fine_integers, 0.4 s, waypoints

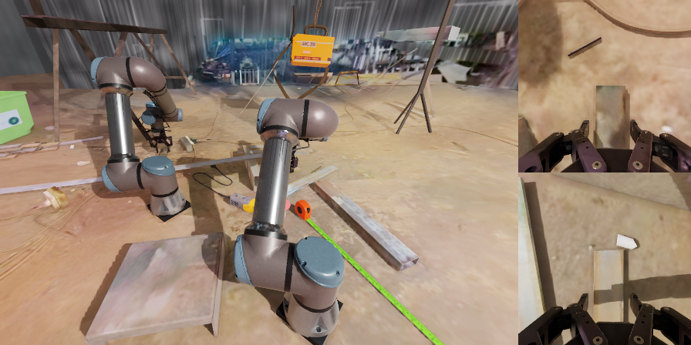R 621 121 20, 1 0 -100, 41 91 0, 70. L 288 896 20, 0 0 -100, -79 62 0, 68. Camera -363 -475 670, 66 55 -51, 64 -77 0
62134,12080,2048,6568,30665,56,6997,28751,89569,2043,13723,-28256,-8,6820

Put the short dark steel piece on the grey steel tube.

62040,12093,1428,6583,30732,23,3023,28538,89513,1379,13714,-28247,0,2792
